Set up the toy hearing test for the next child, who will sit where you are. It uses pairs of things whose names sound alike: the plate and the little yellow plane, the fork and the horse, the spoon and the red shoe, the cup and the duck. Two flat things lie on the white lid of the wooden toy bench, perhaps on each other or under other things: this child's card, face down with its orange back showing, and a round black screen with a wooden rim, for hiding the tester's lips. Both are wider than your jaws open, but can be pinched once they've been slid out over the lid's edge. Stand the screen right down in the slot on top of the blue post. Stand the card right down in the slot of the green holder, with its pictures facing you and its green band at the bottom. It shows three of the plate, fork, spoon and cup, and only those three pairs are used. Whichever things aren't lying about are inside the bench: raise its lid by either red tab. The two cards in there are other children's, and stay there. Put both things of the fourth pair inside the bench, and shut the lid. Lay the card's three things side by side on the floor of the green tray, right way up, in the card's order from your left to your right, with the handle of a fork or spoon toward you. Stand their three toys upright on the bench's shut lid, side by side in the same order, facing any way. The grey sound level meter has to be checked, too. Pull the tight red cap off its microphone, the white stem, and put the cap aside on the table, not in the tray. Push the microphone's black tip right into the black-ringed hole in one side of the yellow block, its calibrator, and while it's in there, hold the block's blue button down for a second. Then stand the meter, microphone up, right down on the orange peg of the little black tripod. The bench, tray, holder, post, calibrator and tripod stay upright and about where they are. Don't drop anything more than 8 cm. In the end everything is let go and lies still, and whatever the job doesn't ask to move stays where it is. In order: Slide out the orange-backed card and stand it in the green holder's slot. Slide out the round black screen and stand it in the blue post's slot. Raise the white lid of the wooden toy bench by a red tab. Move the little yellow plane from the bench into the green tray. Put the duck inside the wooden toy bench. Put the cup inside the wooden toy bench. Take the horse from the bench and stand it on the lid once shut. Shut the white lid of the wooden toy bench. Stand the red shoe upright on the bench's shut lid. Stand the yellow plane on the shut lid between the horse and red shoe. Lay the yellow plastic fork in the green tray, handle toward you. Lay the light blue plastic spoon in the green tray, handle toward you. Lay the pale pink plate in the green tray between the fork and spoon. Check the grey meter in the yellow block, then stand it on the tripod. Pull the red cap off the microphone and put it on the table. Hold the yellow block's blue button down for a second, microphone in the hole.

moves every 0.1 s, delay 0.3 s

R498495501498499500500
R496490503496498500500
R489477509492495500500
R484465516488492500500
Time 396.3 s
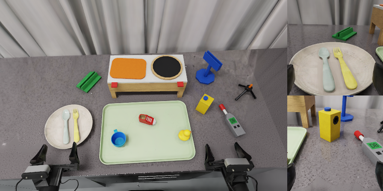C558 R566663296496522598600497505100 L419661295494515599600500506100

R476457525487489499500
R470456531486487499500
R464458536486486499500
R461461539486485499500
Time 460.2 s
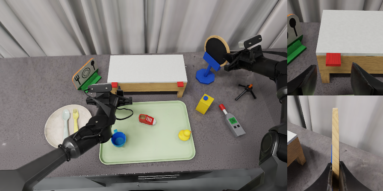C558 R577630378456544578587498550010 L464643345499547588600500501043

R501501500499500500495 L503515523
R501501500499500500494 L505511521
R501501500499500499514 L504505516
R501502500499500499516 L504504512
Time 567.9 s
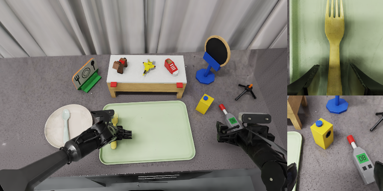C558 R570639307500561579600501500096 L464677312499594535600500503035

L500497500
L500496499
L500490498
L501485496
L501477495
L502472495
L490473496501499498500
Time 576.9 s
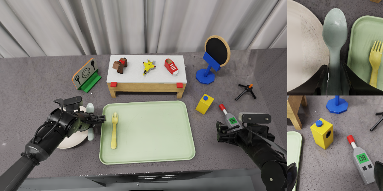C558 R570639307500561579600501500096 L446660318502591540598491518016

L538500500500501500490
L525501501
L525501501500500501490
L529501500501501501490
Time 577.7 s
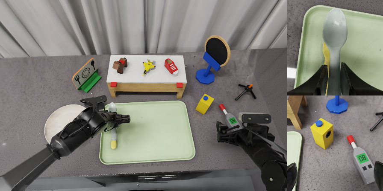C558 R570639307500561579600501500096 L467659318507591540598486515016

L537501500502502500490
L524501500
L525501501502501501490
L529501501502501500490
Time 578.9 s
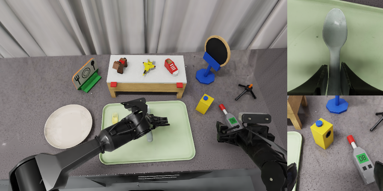C558 R570639307500561579600501500096 L501662317514591540598480510016

L536498501504501499490
L524496500504501499490
L524495501504501499490
L527494501504501499490
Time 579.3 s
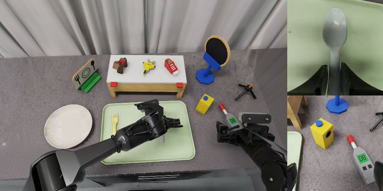C558 R570639307500561579600501500096 L514665317517590540597478508016

L532494501504501498490
L520492500504501499490
L514491501504500499490
L513489502504500498490
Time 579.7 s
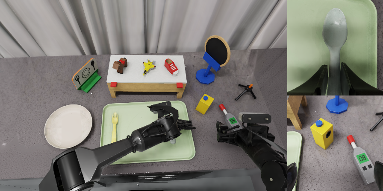C558 R570639307500561579600501500096 L525668317519590540597477507016

L509487502504500498490
L503486501504500499490
L498484502504499499490
L497483502504499499490
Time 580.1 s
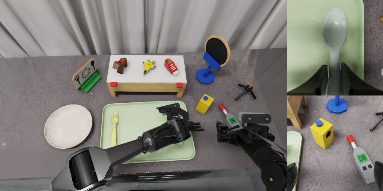C558 R570639307500561579600501500096 L531670316520590540597476506016

L497483502504499499490
L497483502504500499490
L497485502504500499490
L498490502
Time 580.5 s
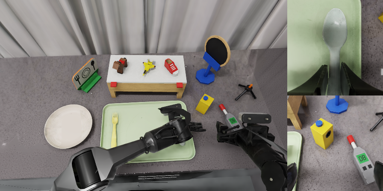C558 R570639307500561579600501500096 L531670316519590540597476506016

L498498501501500500490
L499508500
L499513500
L500515500499500502490
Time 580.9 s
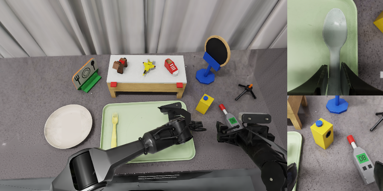C558 R570639307500561579600501500096 L531667317520588543597475506016

L501513501
L502513502
L502514502
L502514502
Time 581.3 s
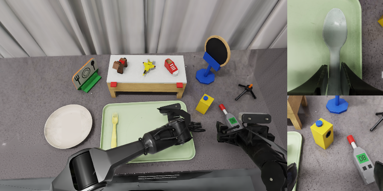C558 R570639307500561579600501500096 L530669317518589542597477506016

L501513501500501501490
L501512501
L501510501
L501509501
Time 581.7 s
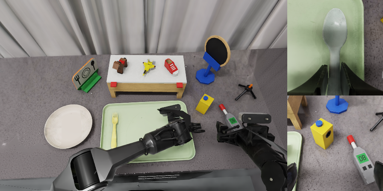C558 R570639307500561579600501500096 L530671317518589542597477506016

L501508501
L501508501
L501507501500500501514
L502507501
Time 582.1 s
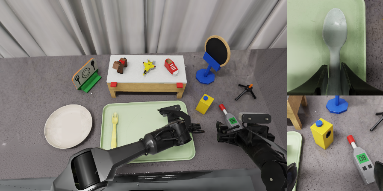C558 R570639307500561579600501500096 L530672317518589542597477506015

L501506501
L501503501500500500490
L501500500500500500490
L500500500500500500495
hold
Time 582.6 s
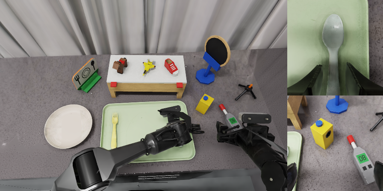C558 R570639307500561579600501500096 L530674317517589542597478506023

hold
hold
L500500500500500500516
L500500500500500500516
L500500500500500500508
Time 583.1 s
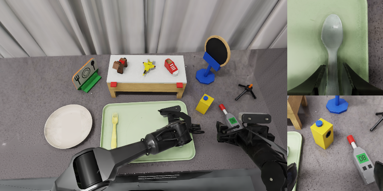C558 R570639307500561579600501500096 L530674317517589542597478506019

hold
hold
hold
hold
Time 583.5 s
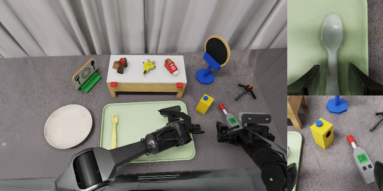C558 R570639307500561579600501500096 L530674317517589542597478506034

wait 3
R502503502497499499500 L500498499
R504507505494498498500 L500496497
R510515510489495496495 L499491495
R514521514484493496495 L497485493
R517525517481491495491 L494477491500500499500
R517527518480490495491 L492469490501500497500
R516528517479490495491 L482470490501497495500
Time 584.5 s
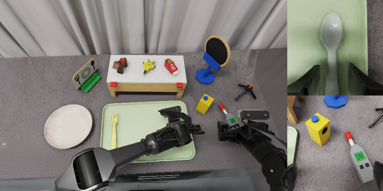C558 R573643310500569573600497503092 L530673316517589542598479506034

R516529516479490495491 L471476491500493495500
R515526512480491495491 L462486494500490495500
R513522509482491495491 L459492498500488494500
R511518506484492496494 L459496501500488493500
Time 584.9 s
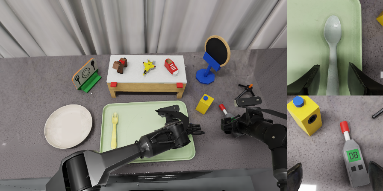C558 R580654318498584554599494513079 L525665313519588543596475508034

R509517504484492496495 L458498504500487493500
R508516503485492496500 L458498504500487494500
R507515501485492496500 L457499504500487494500
R503508497489494497500 L470501503500491496500
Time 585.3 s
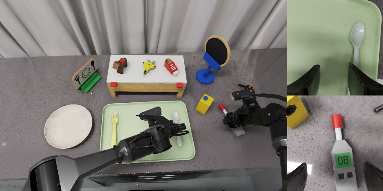C558 R585661324499592539597492521068 L511662311520587546593468521034

R501504494491495498500 L470502504500491497500
R500501492492496498500 L466502504499491497500
R500501492492496498500 L459503505499489496500
R499499490493496498500 L471504504499492497500
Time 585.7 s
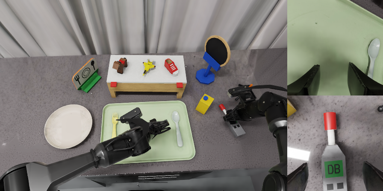C558 R588667328500596529596492527067 L500660311519585549587462531034

R497497489495497499500 L471505503499491497500
R496495488496498499500 L467505504499491497500
R496494488496498500500 L459505504498489497500
R496494488496498500500 L471506504498492498500
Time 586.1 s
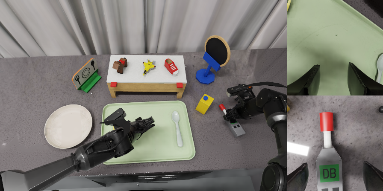C558 R589669329501597525595491529067 L488659312519584551581458540034

R496493487497498500500 L472507503498491497500
R497494489497498499500 L468508502497490496500
R498495492 L461508502497488496500
R498497495 L474508501497492498500
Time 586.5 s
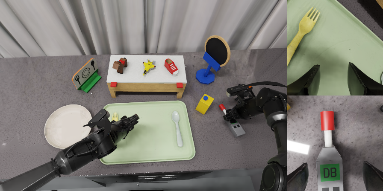C558 R589669328501597524595492529067 L477657313517583553576455547034

R499498498 L474509501497492497500
L469509501497491497500
L462510501496489496500
L475510501496493498500
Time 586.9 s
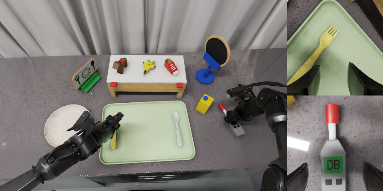C558 R588667326501598522595492531067 L465656313515582555566450556034

L476511499496493497500
L471511498497491496500
L464512497497488495500
L463513495496487494500
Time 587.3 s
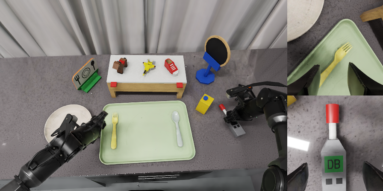C558 R588667326501598522595492531067 L453656312512582556557448564034

L464513493496487493500
L468513493496488493500
L471515490497487492500
L471517487496486492500
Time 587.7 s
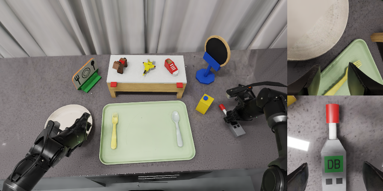C558 R588667326501598522595492531067 L438657309507581558542445572034

L476517488496488492500
L479517486496488492500
L483518484496489492500
L486518484495490492500
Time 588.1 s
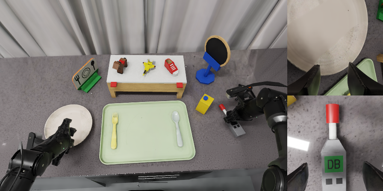C558 R588667326501598522595492531067 L426659303503580559526442577034

L493516490495493492500
L496515493496494492500
L498513495496495492500
L498513495496495493500
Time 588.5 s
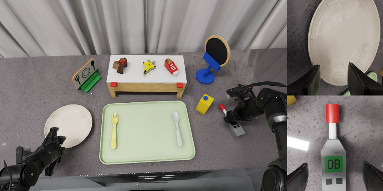C558 R588667326501598522595492531067 L420661297499580560514441579034

L500512497496496493500
L501511498497496492500
L502511499497497492500
L502510500497497492500
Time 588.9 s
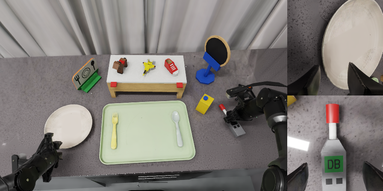C558 R588667326501598522595492531067 L417663293497580560508440580034

L502510500497497491500
L503509502497497491500
L505508504498499492500
L507507506498500492500
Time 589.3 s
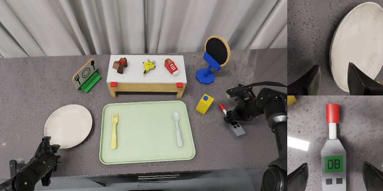C558 R588667326501598522595492531067 L415664291495580560505440580034

L506506506498500492500
L506506507497500492500
L507506507497500492500
L506506506498500493500
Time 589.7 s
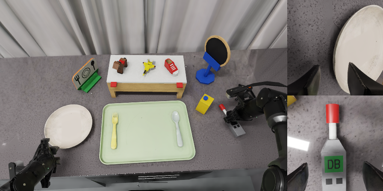C558 R588667326501598522595492531067 L415665290495580560503441580034

L504503505499499495500
L501502503
L499501502
hold
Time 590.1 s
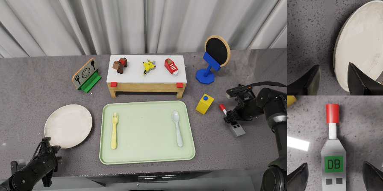C558 R588667326501598522595492531067 L416666291500581558500442581034

hold
hold
hold
hold
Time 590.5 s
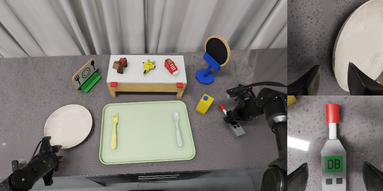C558 R588667326501598522595492531067 L416666291501581558499442581034

hold
R500505500499500501500 L500504503
R500510501497500502500 L501508505500501500500
R500519501494500502500 L501514510
R500527501492500503500 L500518513500501501500
R500527501492500503500 L499517513
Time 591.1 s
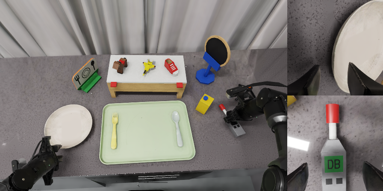C558 R588667326501598521595492531067 L416667292500581558499442581034

R499524502493500503500 L498515511501501502500
R499518502495500502500 L498510508
R499513502496500502500 L499507506
R500507502 L500503503
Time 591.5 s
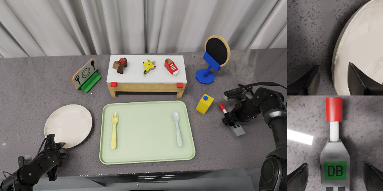C558 R588674325499599513595497532067 L416672296501581558499442581034

R500504502 L501501501
R500503501 L501500500501502502465
R500502500 L501499500501501502465
R500503499 L501499500501501502481
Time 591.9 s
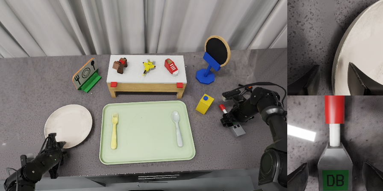C558 R588678326497599510595499532067 L416675298501581558499442581034

R499503499
R499502499
hold
hold
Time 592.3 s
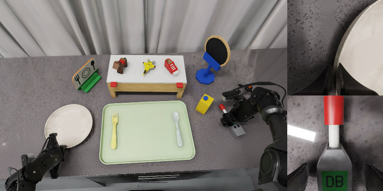C558 R588678326497600509595499532067 L416675298501581558500442581005

hold
R500501499500500500460
R500501500500500500460
R500500500500500500460
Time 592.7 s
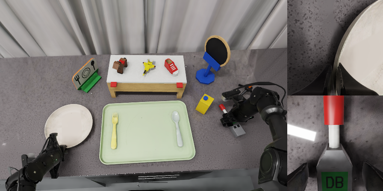C558 R588678326497600509595500532067 L416675298500581558500442581005

R500500499500500500463
R500500500500500500463
R500500500500500500463
hold
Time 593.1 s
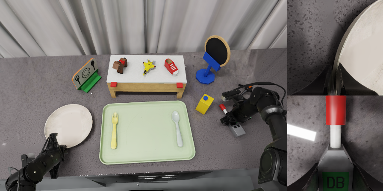C558 R588678326497600509595500532038 L416675298500581558500442581004

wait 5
L500496500
L499491500
L500481500
L500471501
L499474503
R500496500502500500490 L499478503
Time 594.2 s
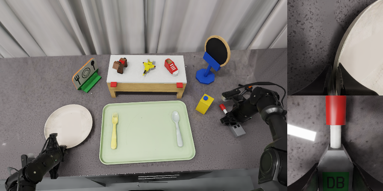C558 R588678326497600509595500532038 L416675297500582558501442582004

R501491500503500499490 L499481502
R501485500505500498490 L499484502
R501481500507501498490 L499488503
R501481501507501498490 L499491503
